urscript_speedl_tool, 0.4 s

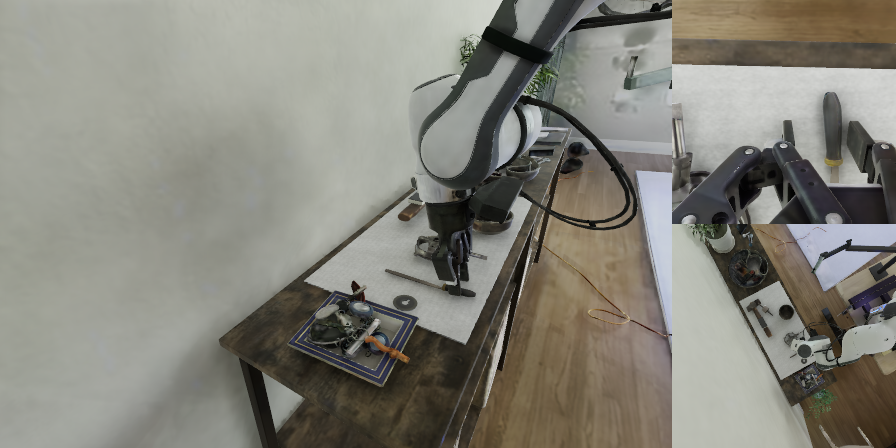R 195 387 507, 17 98 -10, -57 1 -82, 44. Camera 408, -3 45 89, 100 7 0

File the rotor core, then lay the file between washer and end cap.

speedl(in_tool([0.017, 0.001, -0.083, 0.01, 0.00, 0.01]), a=5)
rq_move(100)
